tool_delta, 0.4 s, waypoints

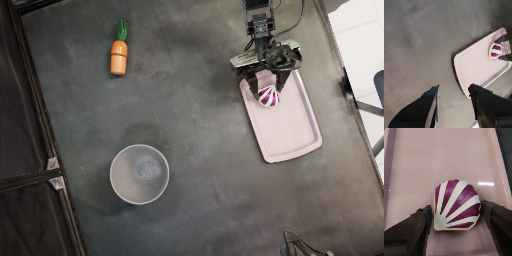R 181 728 128, 24 63 -74, -95 0 -31, 48. L 163 537 -173, -21 82 53, 3 -53 85, 29. Camera 745, 0 100 6, 100 0 0

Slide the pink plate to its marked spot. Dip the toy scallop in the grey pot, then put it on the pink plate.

R500500500500500500491 L500500500500500500502
